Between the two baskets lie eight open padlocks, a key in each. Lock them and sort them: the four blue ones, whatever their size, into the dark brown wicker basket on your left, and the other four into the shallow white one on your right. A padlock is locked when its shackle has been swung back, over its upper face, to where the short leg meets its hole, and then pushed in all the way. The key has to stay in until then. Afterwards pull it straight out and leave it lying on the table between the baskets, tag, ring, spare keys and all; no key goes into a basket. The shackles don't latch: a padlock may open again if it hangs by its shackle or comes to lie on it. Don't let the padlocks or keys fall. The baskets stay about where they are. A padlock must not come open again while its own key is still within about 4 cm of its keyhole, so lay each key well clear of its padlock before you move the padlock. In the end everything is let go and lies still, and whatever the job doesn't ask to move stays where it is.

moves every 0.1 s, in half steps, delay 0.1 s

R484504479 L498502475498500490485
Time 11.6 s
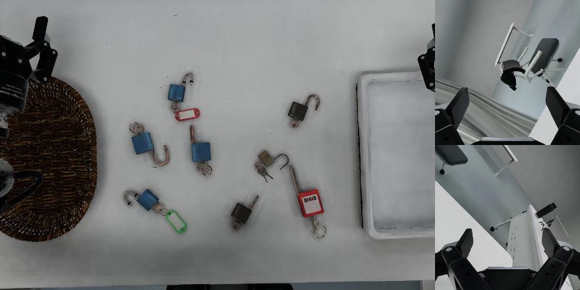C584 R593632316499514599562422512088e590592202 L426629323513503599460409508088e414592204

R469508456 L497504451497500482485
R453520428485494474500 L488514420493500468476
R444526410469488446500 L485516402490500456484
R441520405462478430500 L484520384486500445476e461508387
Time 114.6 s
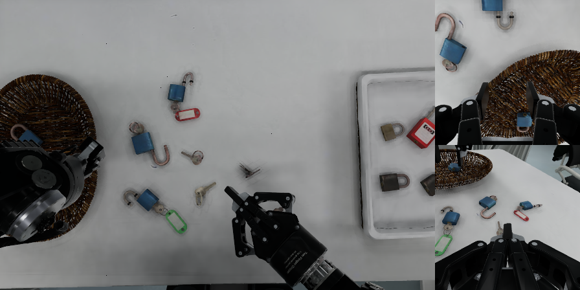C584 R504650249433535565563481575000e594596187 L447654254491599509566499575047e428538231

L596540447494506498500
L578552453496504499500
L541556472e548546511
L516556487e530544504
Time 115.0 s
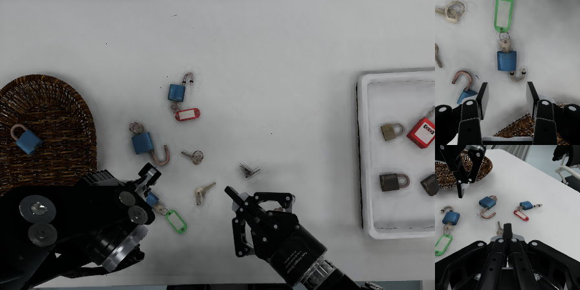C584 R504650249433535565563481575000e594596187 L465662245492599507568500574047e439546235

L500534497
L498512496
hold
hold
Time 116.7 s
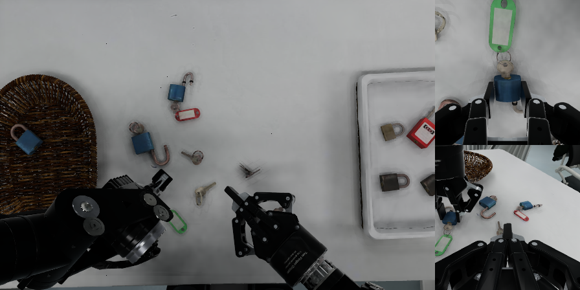C584 R504650249433535565563481575000e594596187 L466676245493600506568501573032e444558235

L498502499500498500470
L498502499500500500471
L498502499500500500471
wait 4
L498476499
R500502500 L498452499
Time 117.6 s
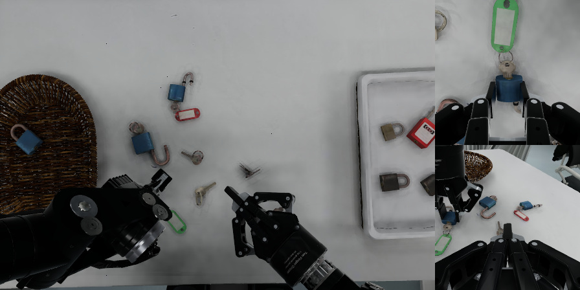C584 R504650249433535565563481575000e594596187 L466676245493600506568500573030e443558235

L501442506498538496490
L502446507495576493490
L501452508497586495490
L507456511498588493490
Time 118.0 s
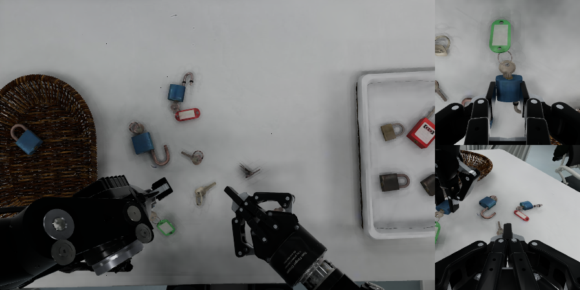C584 R504650249433535565563481575000e594596187 L467667243497600505586500550030e441548235

L512464510499590492490
L515468513503588490490
L518472512506588489490e487472494
L518476512506588489490e485478493
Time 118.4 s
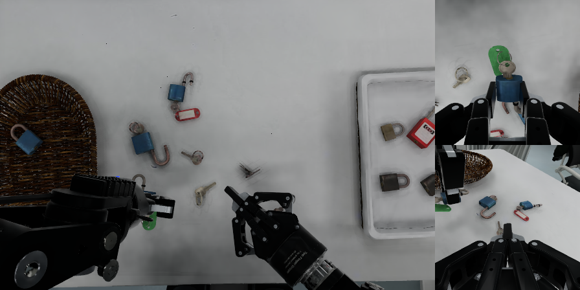C584 R504650249433535565563481575000e594597187 L470659245508600503596493475030e442537234

L522480511506586489490
L521482515509586489490
L524484515511586486490
L526486516514586486490
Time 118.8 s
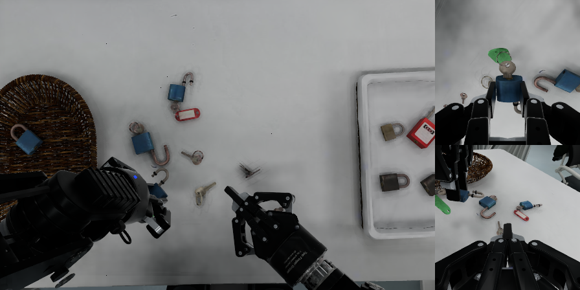C584 R504650249433535565563481575000e594597187 L475655247518598499558489419030e441534233

L529488516516584487490
L531490515517586486490
R520490488499496502500 L533490514520586485490e503508503
R537482476497492503500 L534488515521586484490e503510503
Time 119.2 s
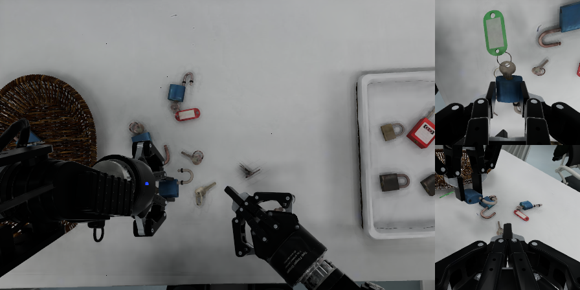C584 R504649248432534565563481576000e594596187 L481653249527596497494498400030e444533234

R517500498497490500500 L540488515520580482490
R482514522497490500500 L537490518523576485490
R479504522 L526494509513542490490
R491496511 L510498503503510497490
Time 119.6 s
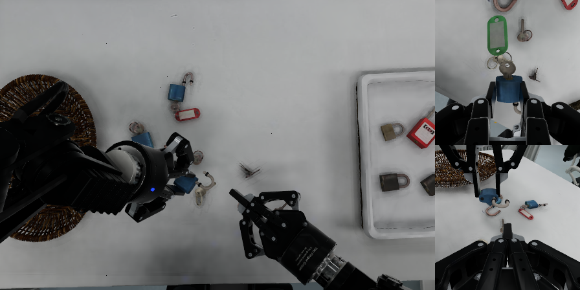C584 R506650248427535559558484580000e596594188 L488650252534594494443515420030e446535234

R502498504
R502498504
R502498504
R502498504
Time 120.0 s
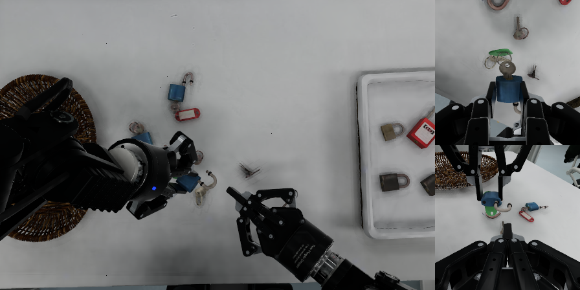C584 R505650249427534559558484580000e596594189 L488650252535594493441516421030e446535234

hold
hold
hold
hold
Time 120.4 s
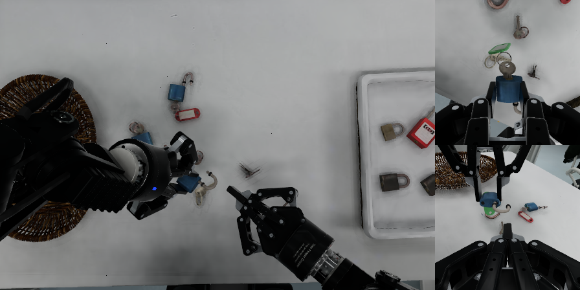C584 R505650249427534559558484580000e596594189 L488650252535593493441516421030e446535234

hold
hold
hold
hold
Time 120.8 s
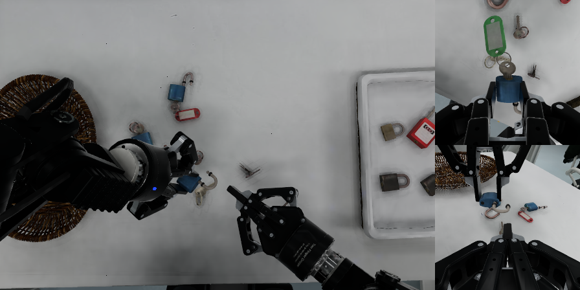C584 R505650249427534559558484580000e596594189 L488650252535593493441516421030e446535234

hold
hold
hold
hold
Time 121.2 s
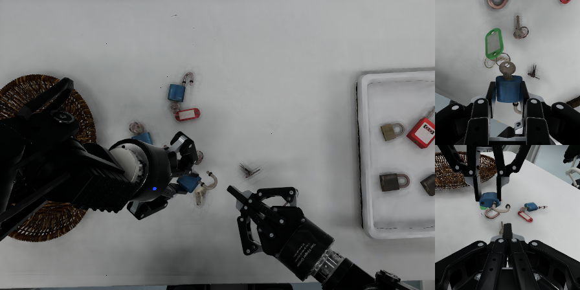C584 R505650249427534559558484580000e596594189 L488650252535593493441516421030e446535234

hold
hold
hold
hold
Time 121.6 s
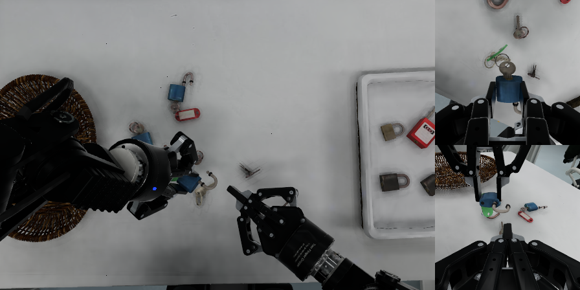C584 R505650249427534559558484580000e596594189 L488650252535593493441516421030e446535234

hold
hold
hold
hold
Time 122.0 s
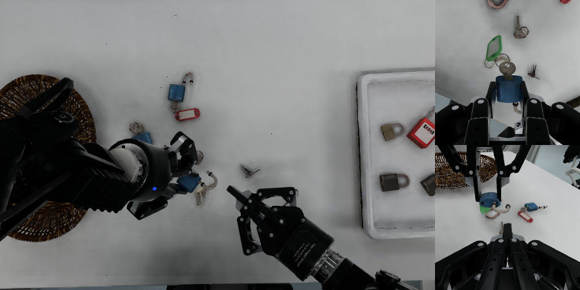C584 R505650249427534559558484580000e596594189 L488650252535593493441516421030e446535234

hold
hold
hold
hold
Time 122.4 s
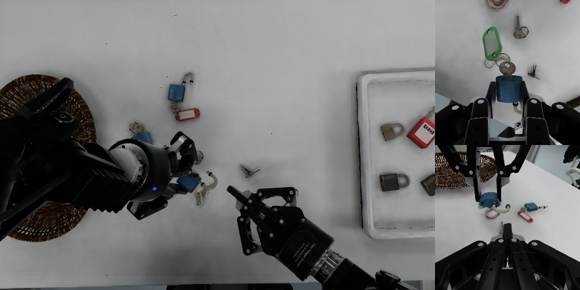C584 R505650249427534559558484580000e596594189 L488650252535593493441516421030e446535234

hold
hold
hold
hold
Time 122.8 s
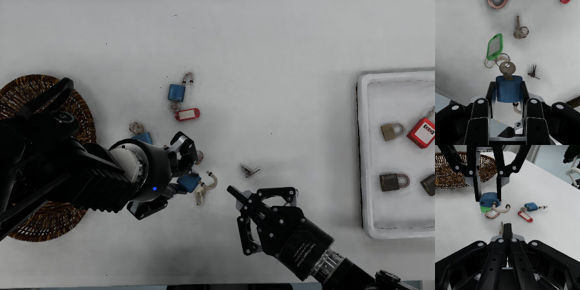C584 R505650249427534559558484580000e596594189 L488650252535593493441516421030e446535234

hold
hold
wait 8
R480510518
R462518534
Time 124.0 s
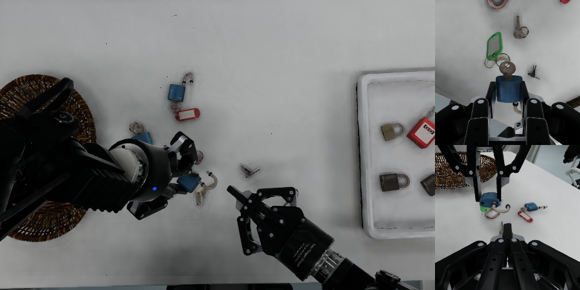C584 R505650250427535560558484580000e595595190 L488650252535593493441516421030e446535234

R462508528
R472500516
R479478506
R480456502
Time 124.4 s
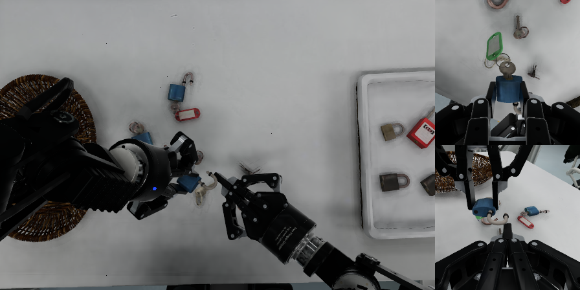C584 R500652254428534560558484580000e590597193 L488650252535593493441516421030e446535234

R482450503
R483458502
R482476488
R479492478
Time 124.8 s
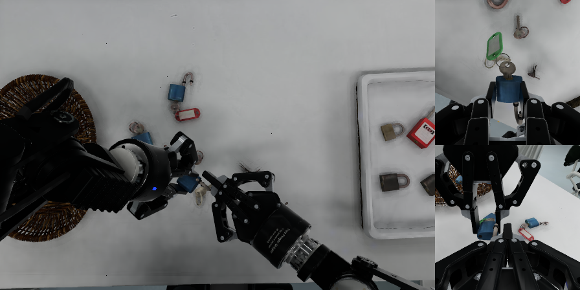C584 R495643255428534560558483580000e591596194 L488650252535593493441516421030e446535234

R475506467
R472508462
R478512467
R483514473
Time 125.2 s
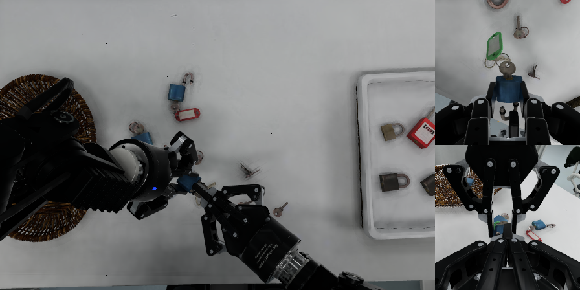C584 R491643249428534560558483580000e589597193 L488650252535593493441516421030e446535234

R493518484
R498520490
R501514496
R499508494
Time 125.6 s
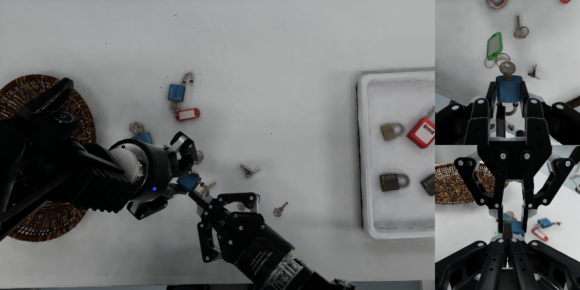C584 R490645247427534560558483580000e588599191 L488650252535593493441516421030e446535234

R505496491
R510486490
R525486489
R537492486
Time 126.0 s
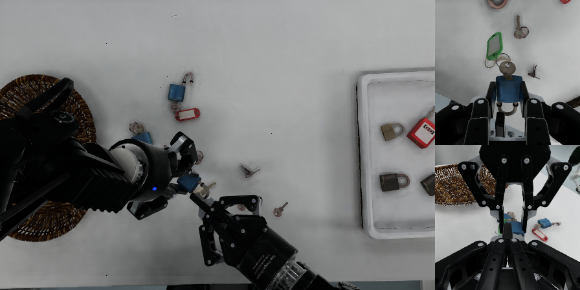C584 R491643246427534559558484580000e590598191 L488650252535593493441516421030e446535234

R533512491
R523526498
R505526504
R488518508
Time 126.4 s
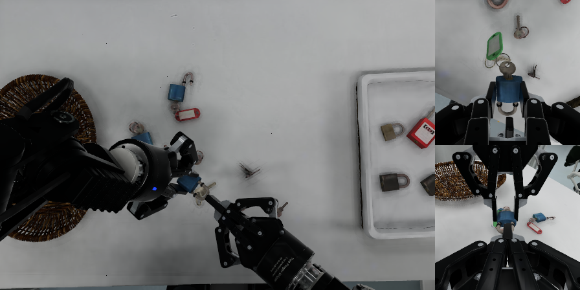C584 R497645246428534560558483580000e593596190 L488650252535593493441516421030e446535234

R480510509
R481510510
R489508507
R494506501 L504498495
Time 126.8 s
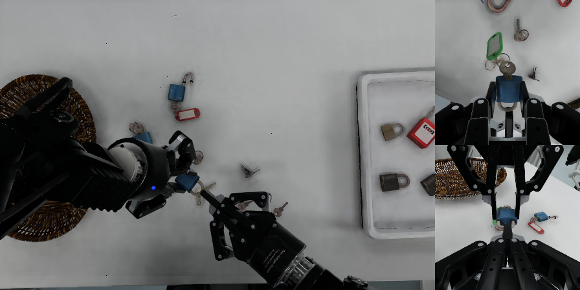C584 R494648248427534560558484580000e590597191 L488651253534594494441516421030e446535234

R512502489 L507498495
R525500479 L507498495
R535494470 L503498497
R538488466
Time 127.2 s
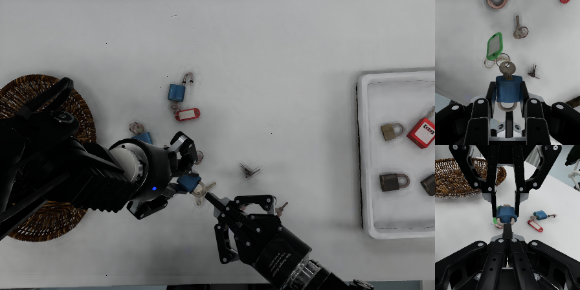C584 R497647246427534560558484580000e592597189 L488650252535593493441516421030e446535234

R522494479
R508502491
R499502494
R501504496
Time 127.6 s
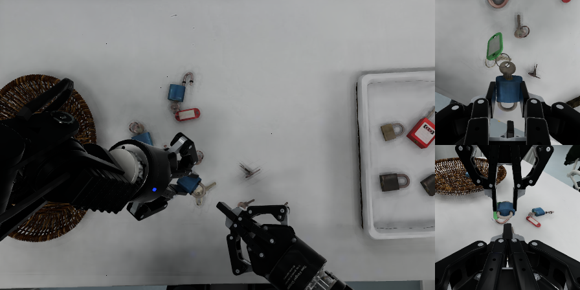C584 R501646243427534560558484580000e596594187 L488650252535593493441516421030e446535234

R500502497
R500504497
R500504497
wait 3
R494500501474510525514 L500500500491464508490
R489502504451520550513 L498502499480430518490
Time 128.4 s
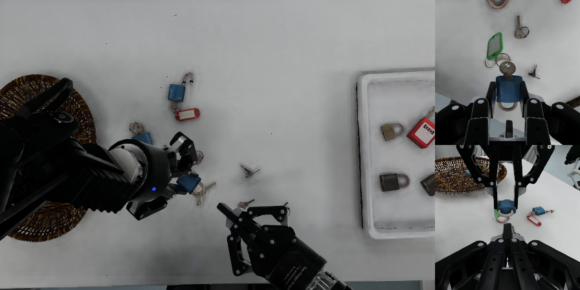C584 R501646242427534559559490580001e596595187 L488650252534594494446514417030e446535234

R489502507446522556522 L502498494476414519490
R488502505443520557514 L501498496475402521490
R492500504469512531521 L502498494478396521490e486504501
R497500503495504506514 L502500494482396522490e485514503
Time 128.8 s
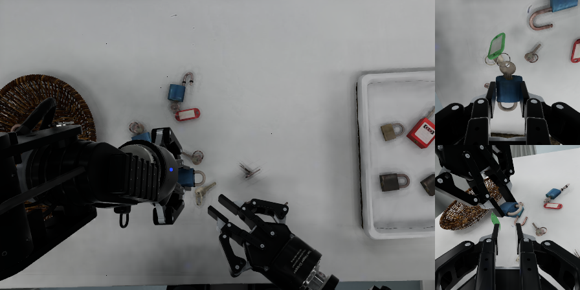C584 R499647243423528558564542565026e593598183 L487650253522598498513495401030e447533234

R500500503500500500521 L498502490485394519490
R502500504500500500514 L498502493489392520490
R500498503500500500508 L498504493493388521490
L499502492495378522490
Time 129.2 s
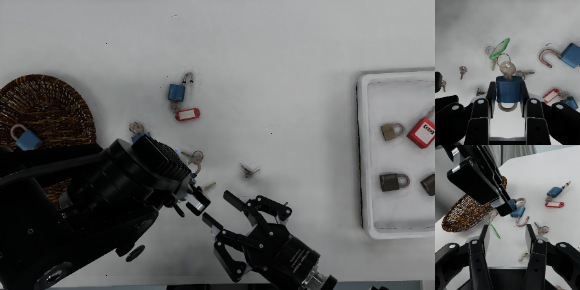C584 R499647243423528558564544564049e593598183 L487650254509600501578493437030e447535234

L498500490494368516490
L496500489494362511490e517520504
L495502488493362505490
L496504489496374502490
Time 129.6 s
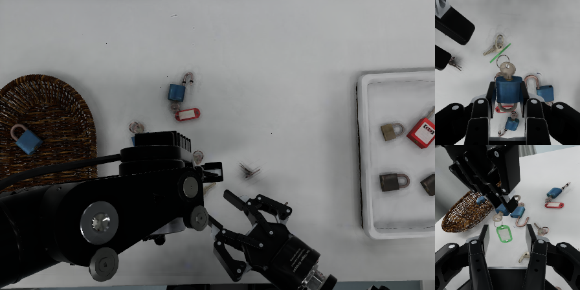C584 R499647243423527558564544564050e593598183 L486650254500600502598499520030e451538235

R488506511 L498504496497404500490
R472510521 L498504499498422499490
R464508525 L498504499500458500490e506500499
R463508524 L501502498500492500490e515488497
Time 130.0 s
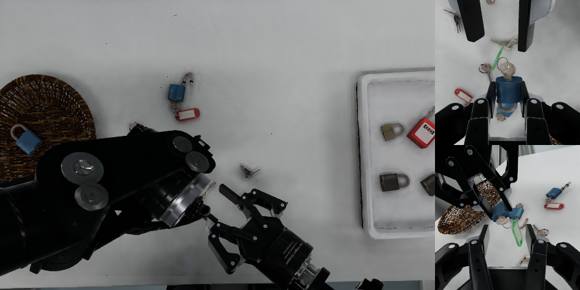C584 R496648246424528558564543563050e590599185 L485651253499600500563501578030e449542235

R469508519 L503498503
R474504512 L504500501
R486502507499500502460
R493500502499500502460
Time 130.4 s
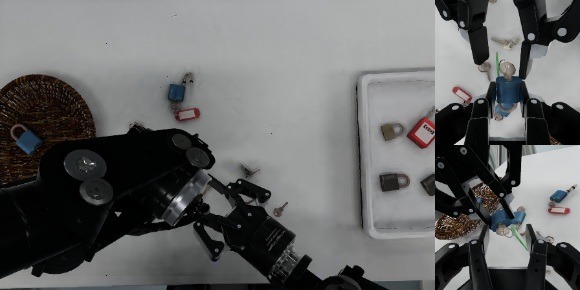C584 R491650250424528558564544563043e585601188 L485651253499600501562500578030e451540235

R497500500500500500463
R498502499500500500476
R498502499500500500476
R500504500500500500480 L503500497
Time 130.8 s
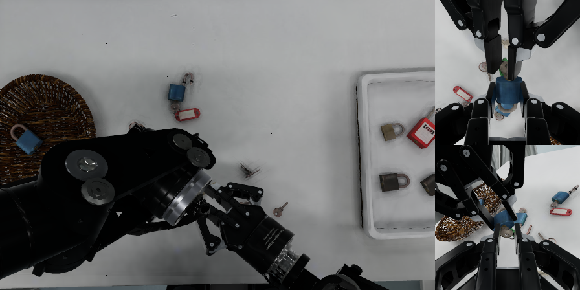C584 R490649250423527558564544563020e584602188 L485651253499600501562500578030e451541235

R501504498500500500480 L503500497
R501504498498500499480 L503500497
L503500497
hold
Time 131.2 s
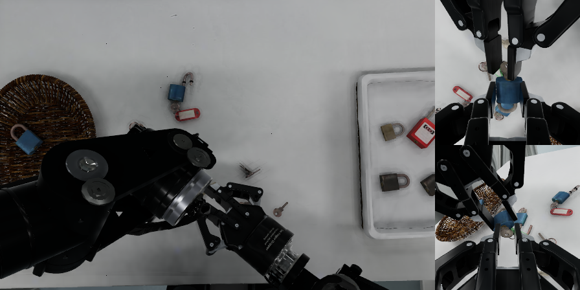C584 R490649250423527558563544564020e584602188 L485651253499600501562500578030e451541235

hold
hold
hold
hold
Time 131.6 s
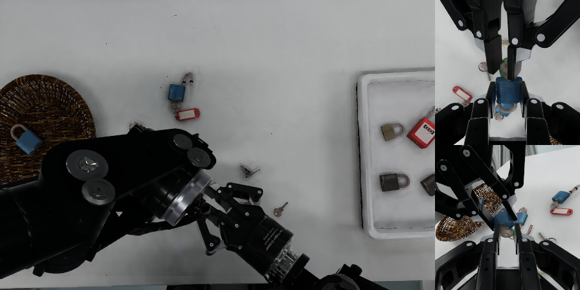C584 R490649250423527558563544563020e584602188 L485651253498600501562500578030e451541235

hold
hold
hold
hold
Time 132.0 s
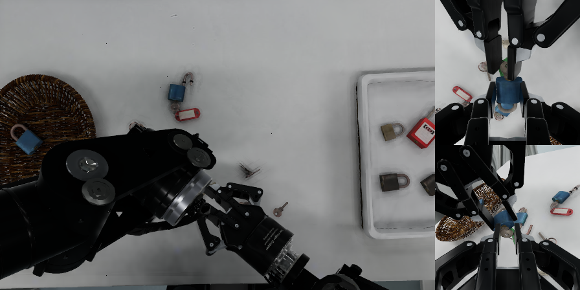C584 R490649250423527558563544563020e584602188 L485651253498600501562500578030e451541235

hold
hold
hold
hold
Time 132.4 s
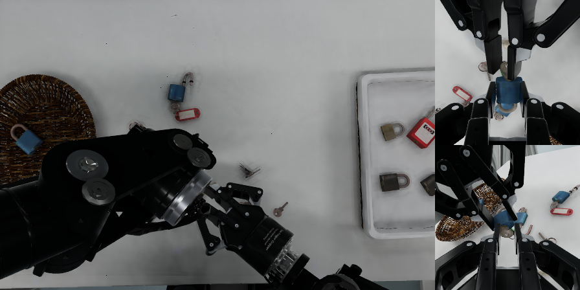C584 R490649250423527558563544563020e584602188 L485651253498600501562500578030e451541235

hold
hold
hold
hold
hold
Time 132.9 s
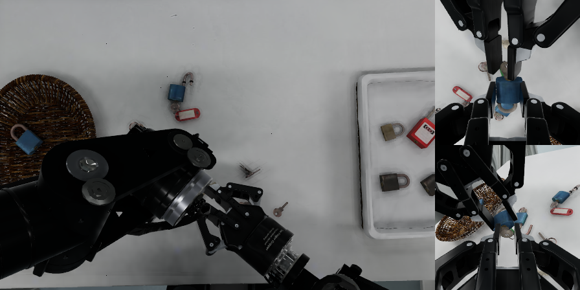C584 R490649250423527558563544563020e584602188 L485651253498600501562500578030e451541235

hold
hold
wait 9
R507500498524498481490
R512500495548496464490
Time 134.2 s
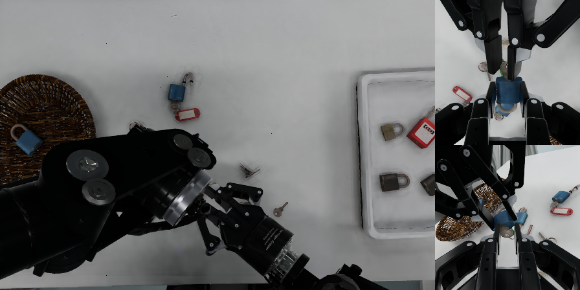C584 R490649250424527559564540565020e584602188 L485651253499600501562500578030e451541235

R519500487529498477490
R527502483505500494483
R533502478498500499483 L492500504
R539502475498502499483 L487500510
